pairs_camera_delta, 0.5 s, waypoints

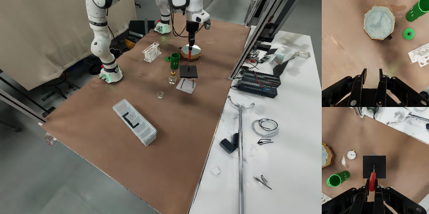R 201 -405 868, 10 57 82, -3 82 -57, 16. L 245 -935 1273, 1 57 82, -88 39 -26, 36. Camera 857, -2 -57 -82

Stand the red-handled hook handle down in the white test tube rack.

R: position x=-6 y=+7 z=+10 rotation rx=-0.2 ry=+0.2 rz=-0.1 grip=-16 | L: position x=+0 y=+0 z=+0 grip=-1
